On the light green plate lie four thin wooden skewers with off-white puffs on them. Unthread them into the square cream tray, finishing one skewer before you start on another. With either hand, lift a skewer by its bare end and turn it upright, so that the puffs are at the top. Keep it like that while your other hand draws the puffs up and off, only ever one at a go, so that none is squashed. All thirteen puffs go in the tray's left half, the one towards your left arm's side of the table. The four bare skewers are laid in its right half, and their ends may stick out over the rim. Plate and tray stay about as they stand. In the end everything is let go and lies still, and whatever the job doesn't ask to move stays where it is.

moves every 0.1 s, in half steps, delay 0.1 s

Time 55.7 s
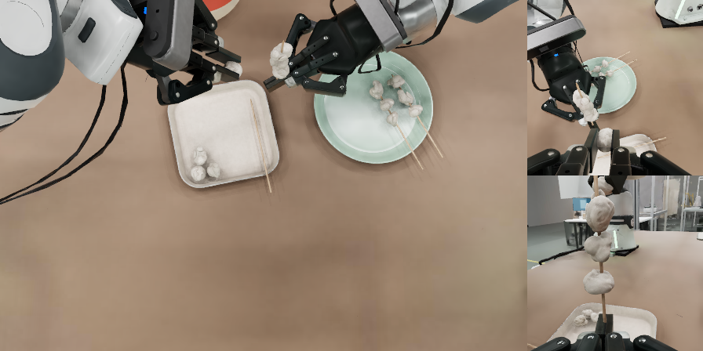C578 R510689320415522453452501588003e598568300 L498661314568573497494502400016e384545260

L461670474501512516490
L468670479501512516490
L474656485501510516490
L482640491502510514490
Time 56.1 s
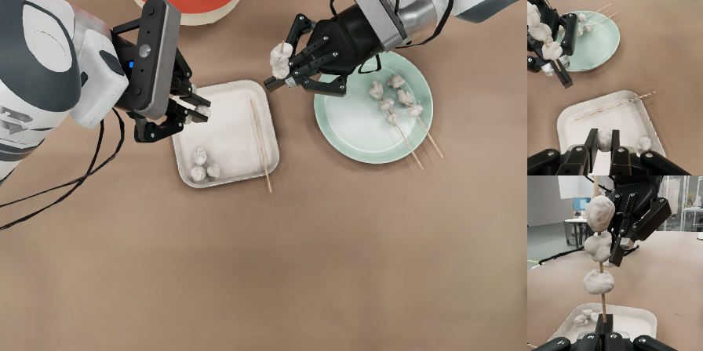C578 R510689320415522453452501588003e598568300 L489685308562578492487500401016e392549267

L494614499504506511490
L500598504503504508490
L509574509504502506490
L513558511
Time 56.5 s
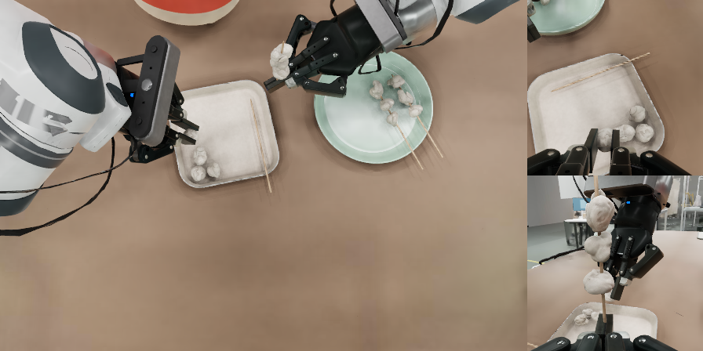C578 R510689320415522453452502588003e598569300 L485701305557582490484499401016e401554274

L513538513504502502514
L514524512502500501514
L513516513502500501514
L513510511502500501505
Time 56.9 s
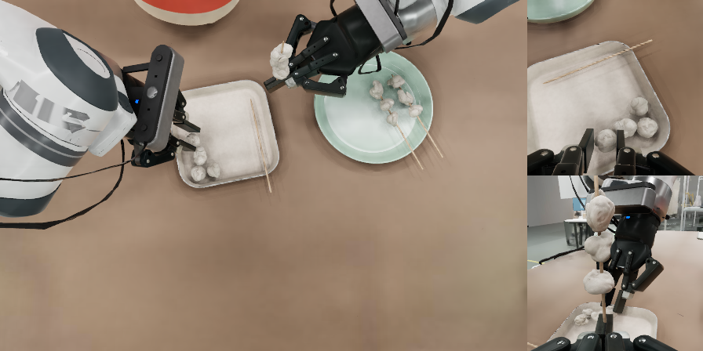C578 R510689320415522453452502588003e598569300 L485706305556582490483499401027e405557277

L514482512
L514454512
L530414526501496494514
L545376536499490488514
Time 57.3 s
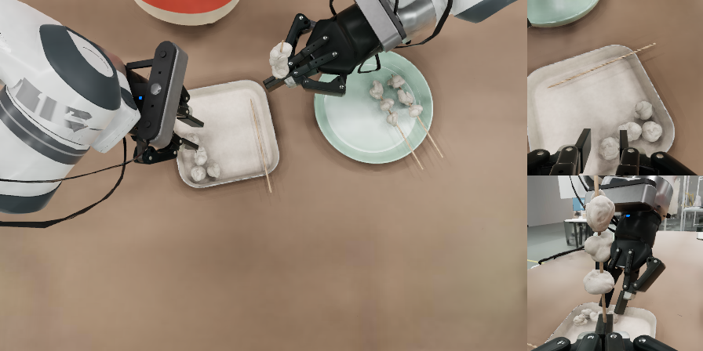C578 R510689321415522453452501588003e598569301 L487704307556582490483500402031e404556276

L561350548498486481511
L567340554497484479500
L571344555495486478500
L573352552493486479500
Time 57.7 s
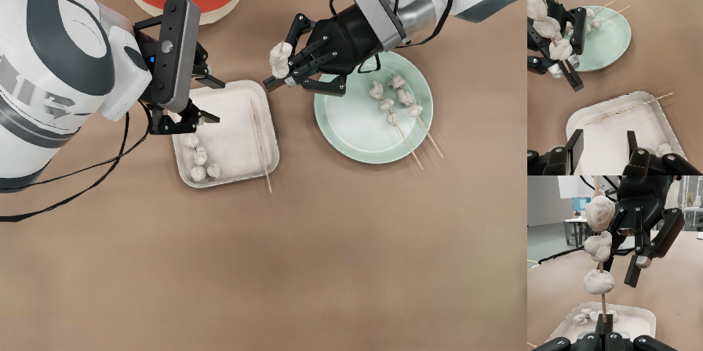C578 R510689321415522453452501588003e598569301 L496685315563577496489503401044e397551271

L577386538491490482500
L581418527491492487500
L579454512491496491500
L580480502493498496500
